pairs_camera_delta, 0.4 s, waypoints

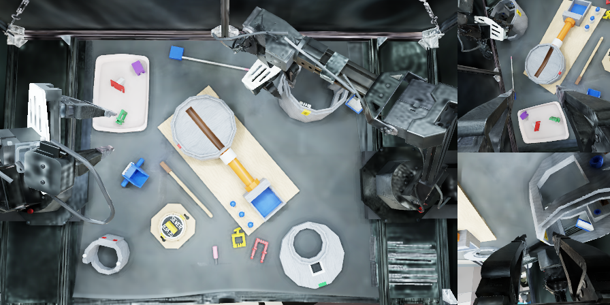R 138 -155 744, 39 38 84, 74 -67 -4, 33. L -197 -34 491, 65 -13 75, -21 92 34, 52. Camera 846, 2 -10 -99

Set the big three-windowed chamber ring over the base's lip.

R: position x=+16 y=+6 z=+2 rotation rx=-4.8 ry=-3.9 rz=+2.3 grip=-1 | L: position x=+4 y=-2 z=+10 rotation rx=-0.4 ry=-1.4 rz=-0.1 grip=+1
